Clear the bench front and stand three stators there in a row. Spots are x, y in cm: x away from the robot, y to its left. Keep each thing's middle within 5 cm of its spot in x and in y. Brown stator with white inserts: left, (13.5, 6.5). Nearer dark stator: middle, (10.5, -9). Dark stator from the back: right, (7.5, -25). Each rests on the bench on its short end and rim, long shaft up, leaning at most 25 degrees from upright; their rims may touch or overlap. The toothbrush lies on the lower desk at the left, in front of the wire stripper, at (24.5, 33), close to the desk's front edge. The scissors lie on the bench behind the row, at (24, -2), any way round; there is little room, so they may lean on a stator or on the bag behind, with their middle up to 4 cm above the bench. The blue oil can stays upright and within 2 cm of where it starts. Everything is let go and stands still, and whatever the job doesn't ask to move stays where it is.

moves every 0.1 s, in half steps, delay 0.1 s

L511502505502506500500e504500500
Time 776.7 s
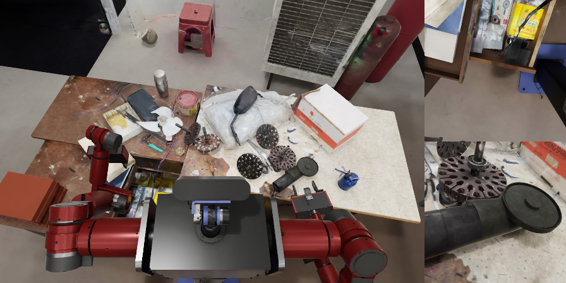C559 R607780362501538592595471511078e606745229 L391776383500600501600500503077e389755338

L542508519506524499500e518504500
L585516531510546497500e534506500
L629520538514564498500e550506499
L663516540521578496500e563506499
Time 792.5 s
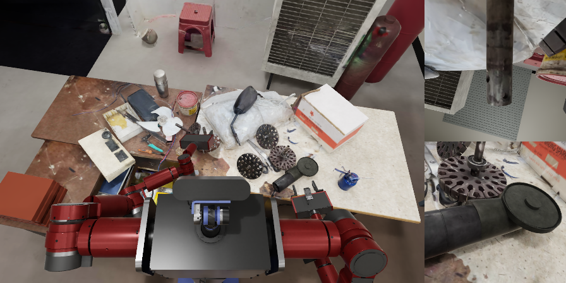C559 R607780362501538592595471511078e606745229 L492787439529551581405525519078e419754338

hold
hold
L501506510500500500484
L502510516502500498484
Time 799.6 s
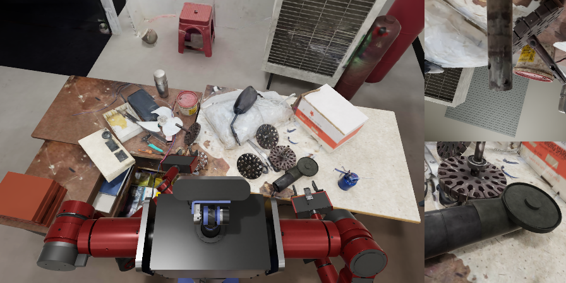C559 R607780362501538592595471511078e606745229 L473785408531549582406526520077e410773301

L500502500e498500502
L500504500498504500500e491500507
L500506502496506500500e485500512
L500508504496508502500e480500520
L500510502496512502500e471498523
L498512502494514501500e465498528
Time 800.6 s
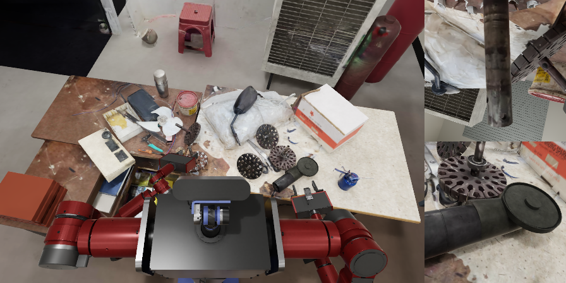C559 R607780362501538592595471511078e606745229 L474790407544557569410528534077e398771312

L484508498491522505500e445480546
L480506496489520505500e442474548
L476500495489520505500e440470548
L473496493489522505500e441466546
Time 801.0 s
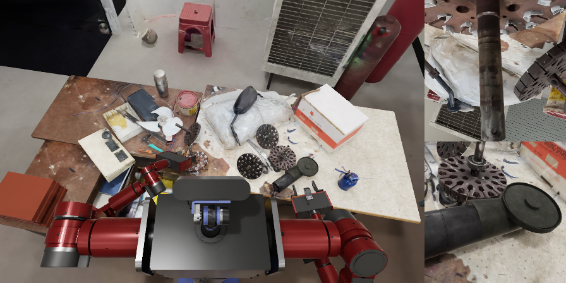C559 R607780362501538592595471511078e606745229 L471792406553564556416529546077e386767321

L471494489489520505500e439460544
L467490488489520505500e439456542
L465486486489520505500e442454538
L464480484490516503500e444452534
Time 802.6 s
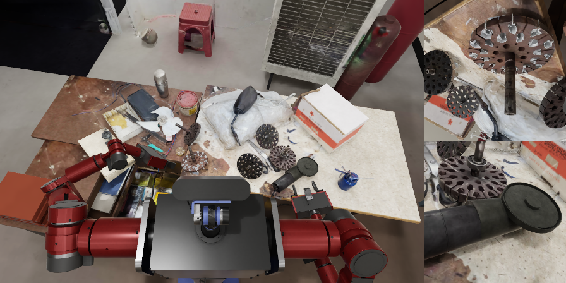C559 R607780362501538592595471511078e606745229 L451778390565575512439542567077e353736340

hold
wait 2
R489500509502496504500e509506507
R459498530509484513500e538520524
R426494550514470522500e571536548
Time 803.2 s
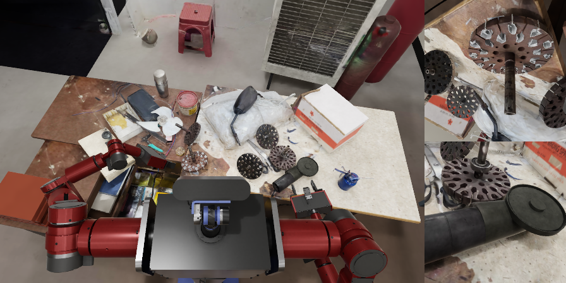C559 R605780364496537593596474514078e609746231 L451778390565575512439542567077e352735340

R413498557513462526500e595540571
R418504555509456527500e609536588
R440514548502456522500e614520599
R469518541496462516500e606504596
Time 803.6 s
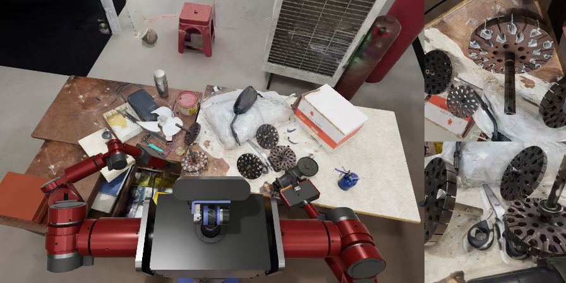C559 R586781375462525589591494541078e628753246 L451778390565575512439542567077e352735340

R495518532491470511500e593490587
R513514526491480507500e569484566
R516508518496490502500e540488539
R507502507e515494514
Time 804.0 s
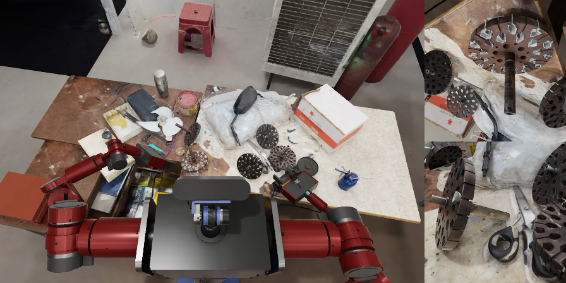C559 R585784381443526578581505558078e645752262 L451778390565575512439542567077e352735340

hold
hold
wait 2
R492502501498496504500e505500511
R467506506493488511500e510504535
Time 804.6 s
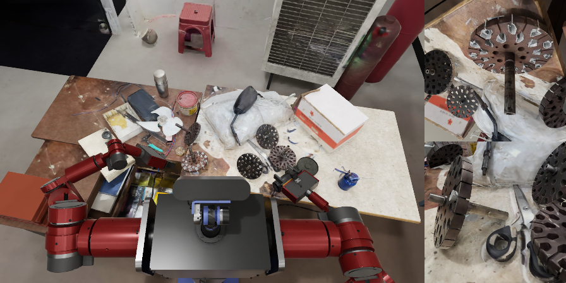C559 R585784381442526577581505559078e647751265 L451778390565575512439542567077e352735340

R444512514486480519500e513510564
R436516517481474524500e515508584
R444520520476472521500e517502598
R459522524470474517500e517492602
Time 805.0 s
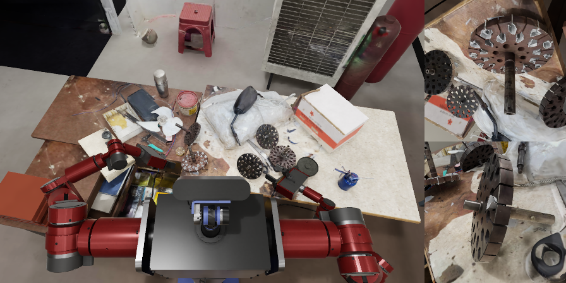C559 R572788383426525562567527569078e650752278 L451778390565575512439542567077e352735340

R481522526471478511500e516484596
R501518526471482505500e513480582
R513512526478488502500e509480563
R514506520488496499500e506486537
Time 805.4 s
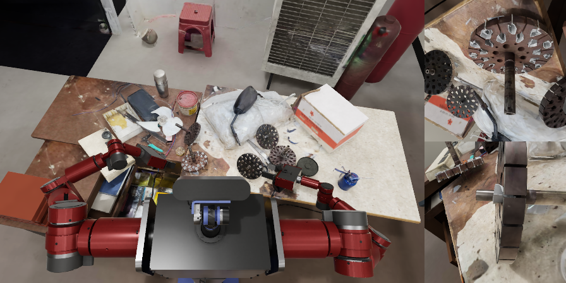C559 R569793387415530543553549570078e653750296 L451778390565575512439542567077e352735340

R505502509e502494514
hold
hold
hold
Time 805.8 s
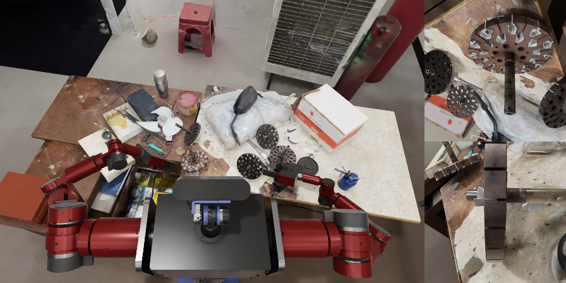C559 R570793389415532541552551568078e654747301 L451778390565575512439542567077e352735340

hold
R495494508493494491500
R490490517488488483500
R491484523488486481500
R491484523488486481500
R491484525488488481500
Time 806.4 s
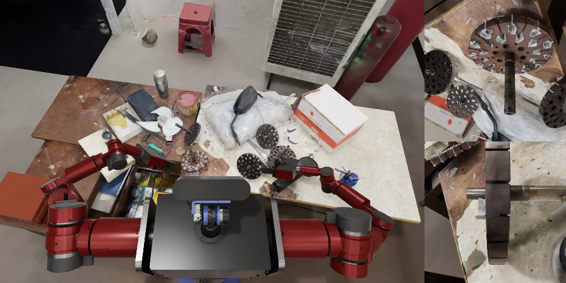C559 R568792391416544531552552567078e656742310 L451778390565575512439542567077e352735340

R489482523488488481500
R489482523488486481500
R489482525488488483500
R486494519495494489485
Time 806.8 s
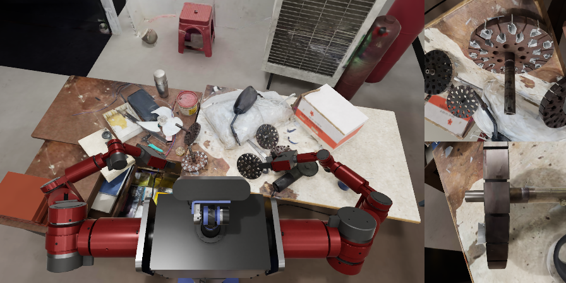C559 R566789395422561515553552567078e654733326 L451778390565575512439542567077e352735340

R483506510500498498485
R484512502500500500483
R484512500500500500486
R484512500500500500495
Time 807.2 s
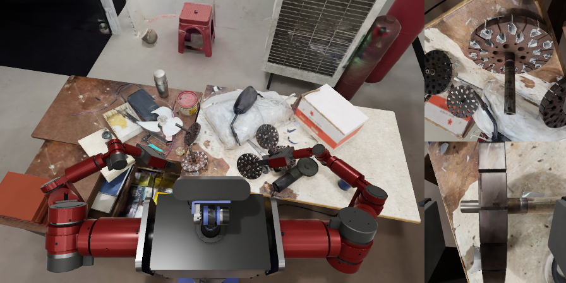C559 R563790398423563514554551567054e651732331 L451778390565575512439542567077e352735340

R484514502e484520502
R484514502e482522502
R482512502
R486510500
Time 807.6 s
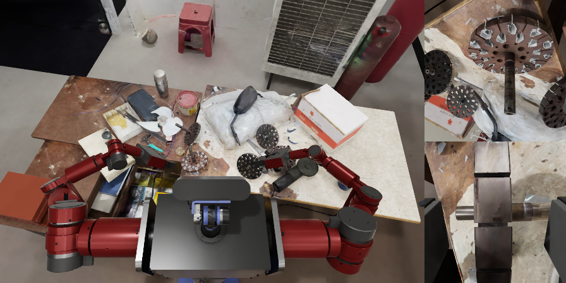C559 R559793398424563514554551567051e648734332 L451778390565575512439542567077e352735340

R488508499
R494504499500498500460
R498502500500498500460
R500500500500500500468
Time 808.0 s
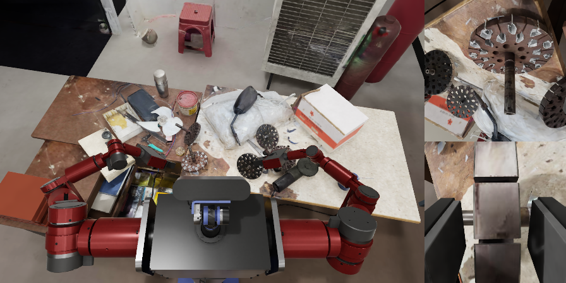C559 R558794398423563513554551567024e647735332 L451778390565575512439542567077e352735340

R500500500500500500485
R500500500500500500487
R500500500500500500487
R500502500500500500487
R498492496
R497482492
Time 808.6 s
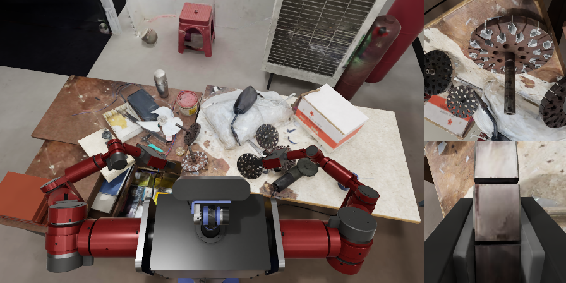C559 R557794398423563513554551567015e647735332 L451778390565575512439542567077e352735340

R497476492
R497474492
R495476491
R495476491
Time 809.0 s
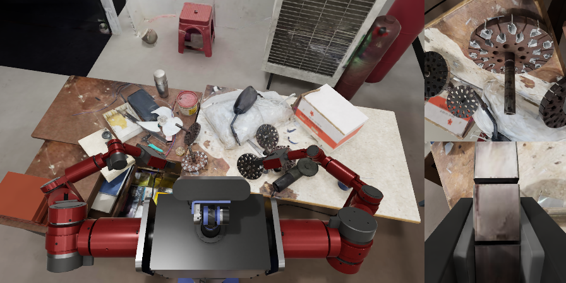C559 R557790396424563513554551567014e649733332 L451778390565575512439542567077e352735340

R495474491e507502493
R497474492e505504490
R493474491
R495476489
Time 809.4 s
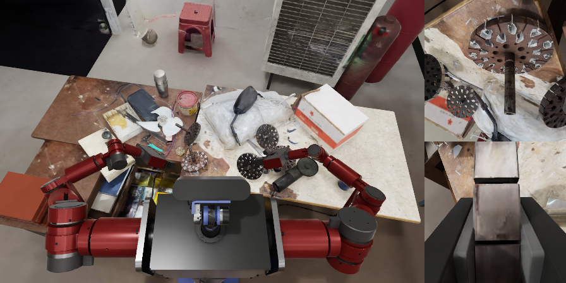C559 R556785394424563513554551567015e650733331 L451778390565575512439542567077e352735340

R495474491
R495474491
R498484496
R500494500
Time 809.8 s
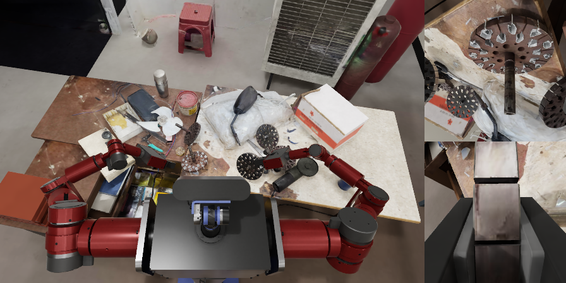C559 R555781392424563513554551567015e652731330 L451778390565575512439542567077e352735340

hold
R498496502
R498496502
hold
hold
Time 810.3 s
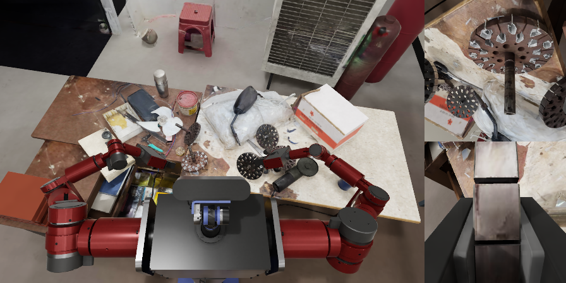C559 R555780392424563513554551567015e652731330 L451778390565575512439542567077e352735340

hold
R498500500502500500490e500502500
R492502503506498501490e498504500
R481506504512496501490e494506501
R471510505518496504490e492510501
R463512506522494504490e490514501
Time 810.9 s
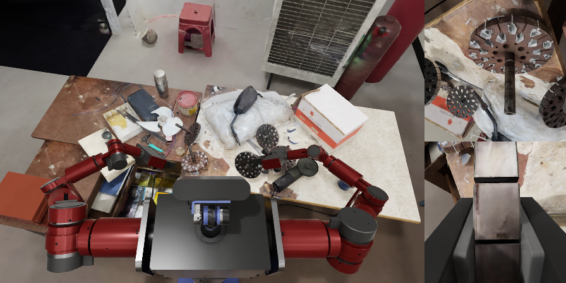C559 R552781393423561517552547572015e651732330 L451778390565575512439542567077e352735340

R457512505526494503490e486516502
R451512507530494503490e484518502
R447514504532492501490e480522502
R445512502534494502490e478524502
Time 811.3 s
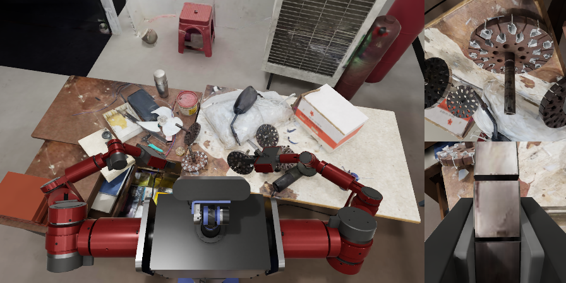C559 R543783396420554526548531582015e648735331 L451778390565575512439542567077e352735340

R443510502538494500490e478524500
R446512498540496498490e476526499
R446510498543498497490e474528497
R449512492541500494490e472530495
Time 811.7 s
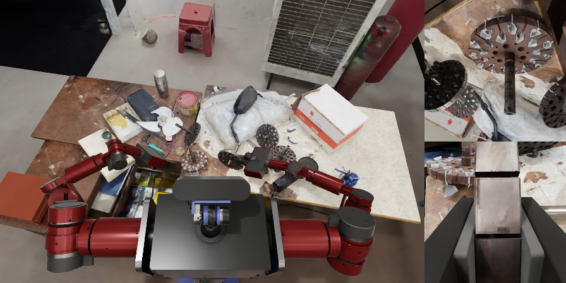C559 R531785397420545540546503589014e643741331 L451778390565575512439542567077e352735340

R453508491541502492490e471530493
R459508486541504488490e471530493
R464508484540506486490e469532489
R468508480536506484490e467530488
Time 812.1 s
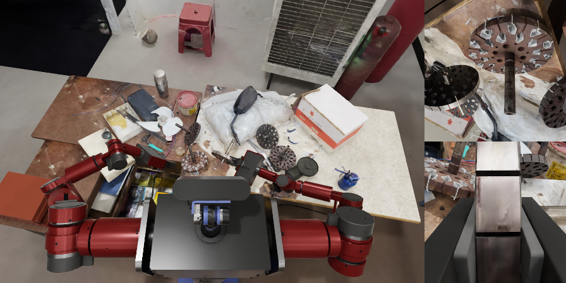C559 R523786397425535556547470583014e637747329 L451778390565575512439542567077e352735340

R476506477536508480490e469528489
R483506474533510477490e469528487
R487508470529510477490e469526485
R493508469527510477490e469526485
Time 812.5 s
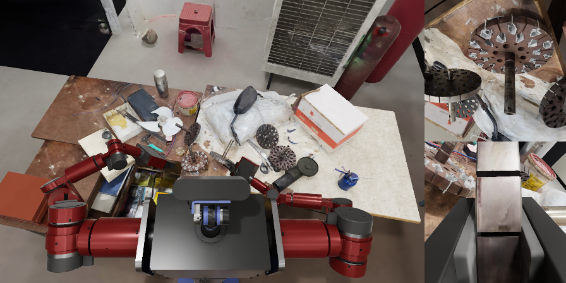C559 R519788393435530570546441567014e630753327 L451778390565575512439542567077e352735340

R499506470525510473490e472524483
R501506468521510472490e471522485
R504506466517510474490e473520485
R508504467515508473490e475518485
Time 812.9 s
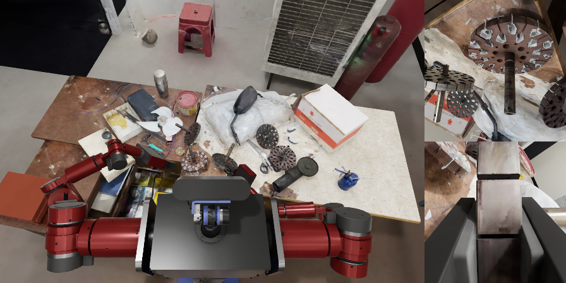C559 R520789388449528581536422550014e624758324 L451778390565575512439542567077e352735340

R507504469511508475490e477516485
R509504473508508479490e479514486
R507502475508504483490e485510488
R506502479506504485490e489508491
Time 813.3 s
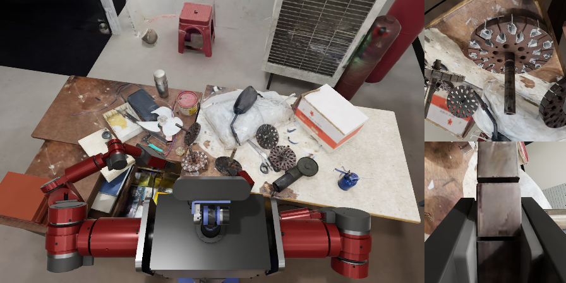C559 R523791382459530586524412542014e619761321 L451778390565575512439542567077e352735340

R506500485503502488490e489506493
R501498490503500494490e494504495
Re496502498
hold
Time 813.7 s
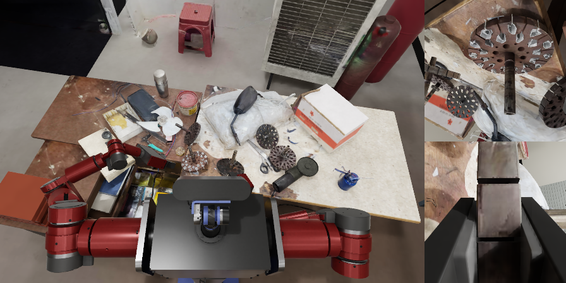C559 R524791380463531588519410539015e618762319 L451778390565575512439542567077e352735340

hold
hold
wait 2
R498510500
R498522500
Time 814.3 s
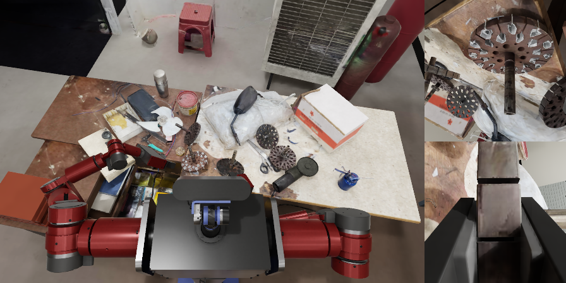C559 R524791379463530588518410539015e617762319 L451778390565575512439542567077e352735340

R500524500
R502524500
R500524500
R500524500e493498507
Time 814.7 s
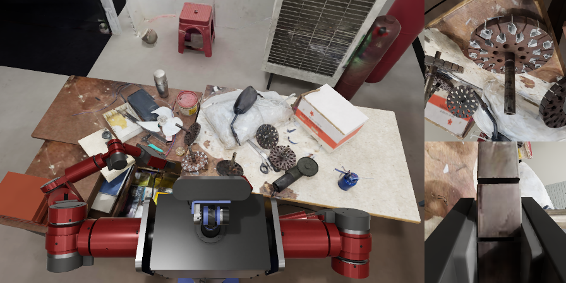C559 R524796379463530588518410539015e617763319 L451778390565575512439542567077e352735340

R500524500e493498507
R500522502
R500524500
R500524500
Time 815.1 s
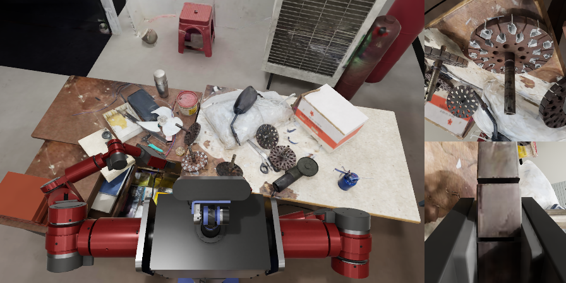C559 R524801380463530588518410539015e616763320 L451778390565575512439542567077e352735340

R500518500
R500512500
R500504500500500500540
R500500500500500500540
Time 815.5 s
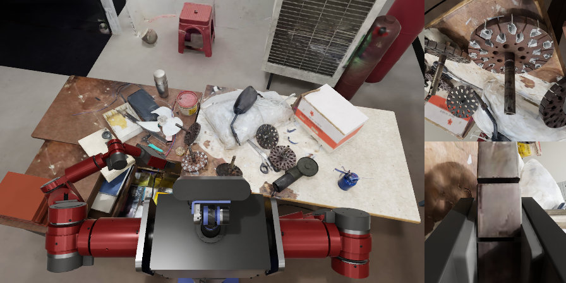C559 R524805379463530588518410539021e615763319 L451778390565575512439542567077e352735340

R500502500500500500530
R502502500500500500509
hold
hold
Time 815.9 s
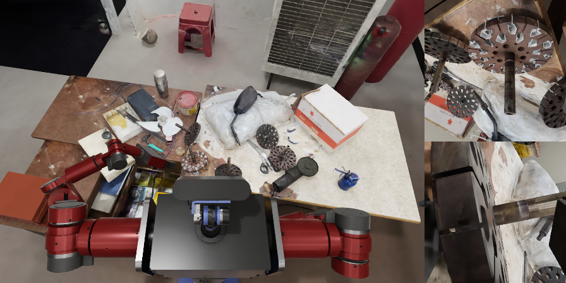C559 R524805380463530588518409538056e615763319 L451778390565575512439542567077e352735340

hold
R505498490500500500516
R508494481500500500516
R505496487
R505498489498500500506
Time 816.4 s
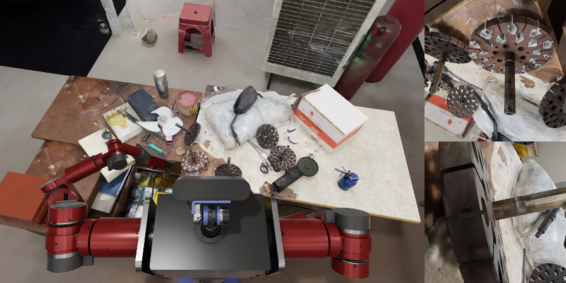C559 R525804377463530588518409538073e616763318 L451778390565575512439542567077e352735340

R506496485500500500506
R505496487
R505498487
R505496487
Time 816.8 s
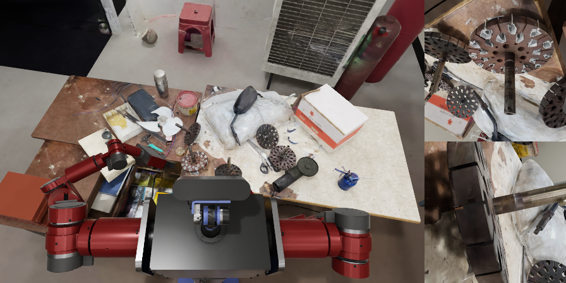C559 R526803375463530588518410538078e617763317 L451778390565575512439542567077e352735340

R505496487
R505498490
R505492489
R508484483
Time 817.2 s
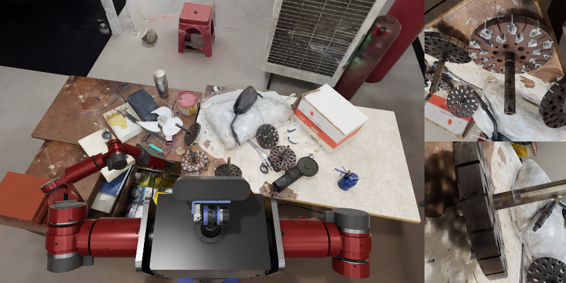C559 R527802372463530588518410538078e619764316 L451778390565575512439542567077e352735340

R508484483
R508484483
R505490490
hold
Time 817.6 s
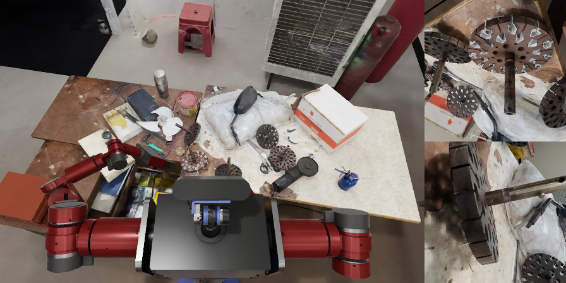C559 R528798369463530588518410539078e620764314 L451778390565575512439542567077e352735340

hold
hold
R502500500500500500476
R504502502500500500476
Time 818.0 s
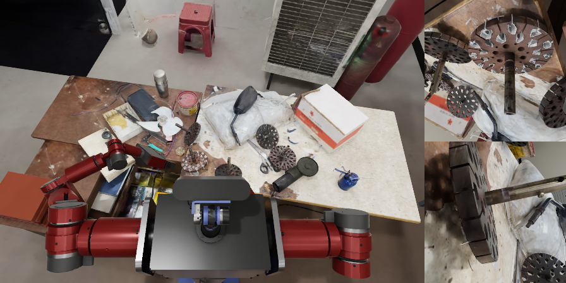C559 R529798369463530588518410539078e621764314 L451778390565575512439542567077e352735340

R504502502500500500492
R504500502
hold
hold
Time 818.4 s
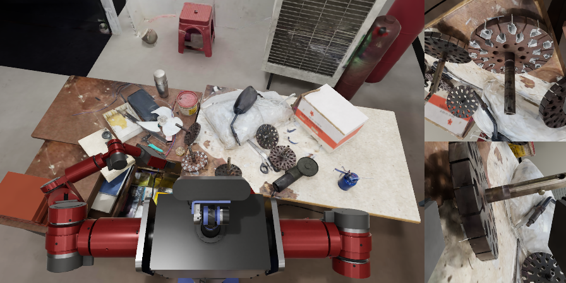C559 R529798369463530588518410539055e621763314 L451778390565575512439542567077e352735340

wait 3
R510500505496504500500e502500500
R531502513486514500500e508496501
R551504516478520502500e516494504
R557504512474520501500e520492504
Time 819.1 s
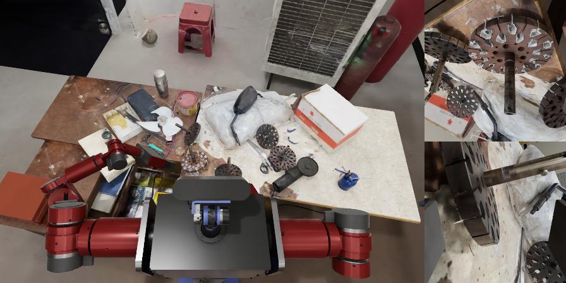C559 R534799371469537588522413544055e623763314 L451778390565575512439542567077e352735340

R550504505474518501500e518492502
R530502499484512502500e510496501
R510500499494504501500e504498500
hold
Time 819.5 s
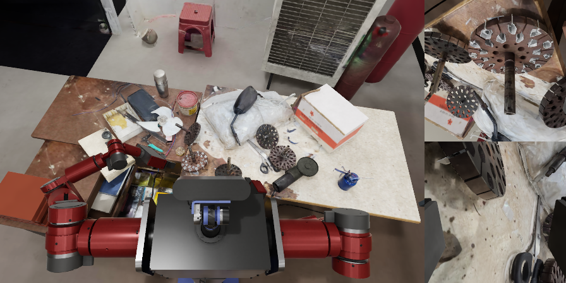C559 R543800372478550584528421554055e626762315 L451778390565575512439542567077e352735340

hold
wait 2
R506502505e500500500
R516504520496508500500e502498502
R530508535492516501500e497498506
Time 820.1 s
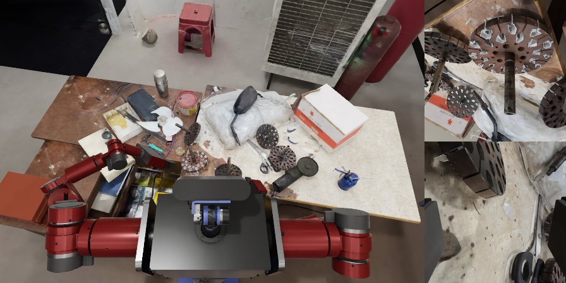C559 R544800373479551584529421555055e626761315 L451778390565575512439542567077e352735340

R541512547488522503500e501496508
R554514556483528506500e501496510
R560514561479532510500e503494510
R566516557477534512500e501494510
